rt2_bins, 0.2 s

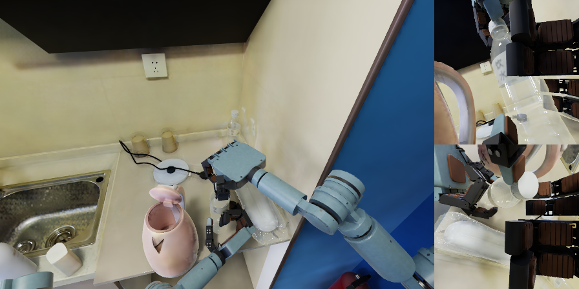R 443 -5 227, 1 1 -100, -96 -27 -2, 22, tips -71 -78 103, -76 -117 113, -48 -113 105, -14 -81 61, 6 -92 53. L 438 -3 92, 76 60 24, 58 -80 17, 55, tips -69 74 107, -85 145 115, -59 150 113, -12 82 60, 8 92 53. Base. Camera 57 1 686, 78 0 -63, 0 -100 0

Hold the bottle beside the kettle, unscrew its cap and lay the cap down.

0 129 127 131 127 127 128 222 128 128 128 128 128 128 128 128 128 128 128 128 128 128 128 128 128 128 128 128 128 180 130 128 127 128 128 128 128 128 128 128 128 128 128 128 128 128 128 128
